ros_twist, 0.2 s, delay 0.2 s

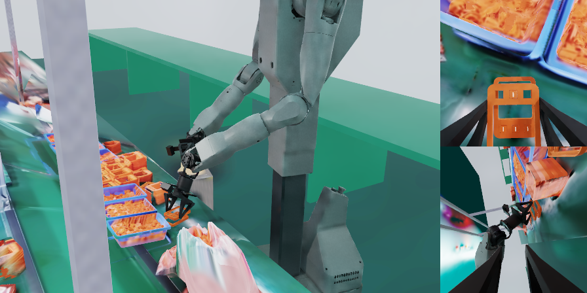R 486 -76 143, 49 86 -11, -22 0 -98, 31. L 596 216 35, 42 26 -87, 53 -85 1, 65. Base. Camera 929 1804 897, -29 -89 -34, -95 31 0

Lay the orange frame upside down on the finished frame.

right_twist: {linear: {x: 0.000, y: 0.000, z: 0.000}, angular: {x: 0.00, y: 0.00, z: 0.00}}
right_gripper: {position: 0.032}
left_twist: {linear: {x: 0.010, y: 0.008, z: -0.026}, angular: {x: 0.00, y: 0.00, z: 0.00}}
left_gripper: {position: 0.024}
cmd_vel: {linear: {x: 0.000, y: 0.000}, angular: {z: 0.00}}
